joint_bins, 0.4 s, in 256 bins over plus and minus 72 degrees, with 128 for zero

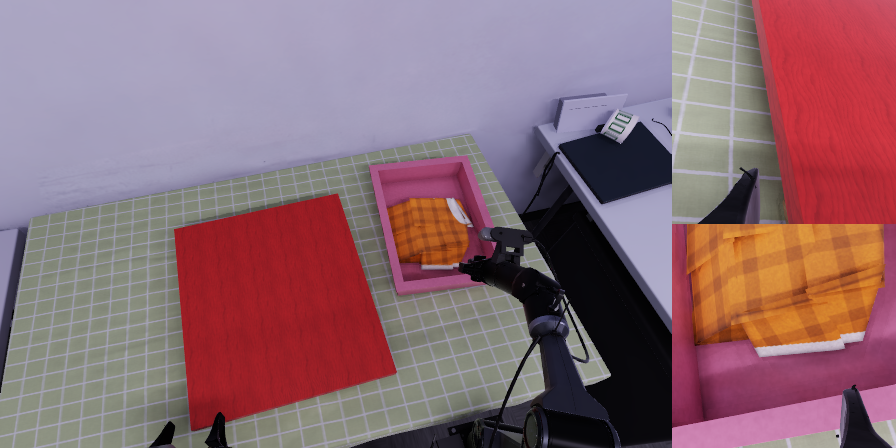R joints -26 77 -50 26 35 -22, 335 -393 153, 60 -3 -80, -28 -94 -18, 29. L joints -8 0 0 -9 26 -9, 167 256 118, 89 -23 -40, -11 -95 29, 100. Camera 10 16 1015, 50 -13 -86, -24 -97 0

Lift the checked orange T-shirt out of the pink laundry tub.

128 158 103 124 135 136 71 128 128 128 128 128 128 255
